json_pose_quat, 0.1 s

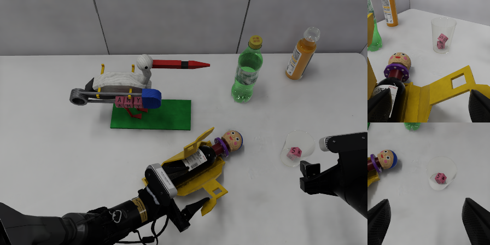R 235 -278 255, 64 9 -76, 15 -99 1, 69. L 227 -33 139, 49 -79 -37, -85 -53 2, 75. Camera -1 -13 879, 46 0 -89, 0 -100 0
{"right": {"position": [0.235, -0.278, 0.255], "rotation": [0.023, -0.936, -0.072, -0.343], "gripper": 0.069}, "left": {"position": [0.227, -0.033, 0.139], "rotation": [0.278, 0.725, -0.397, 0.489], "gripper": 0.075}}

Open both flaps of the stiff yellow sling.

{"right": {"rotation": [0.023, -0.936, -0.073, -0.342], "gripper": 0.070}, "left": {"position": [0.206, -0.048, 0.125], "rotation": [0.280, 0.716, -0.398, 0.501], "gripper": 0.076}}
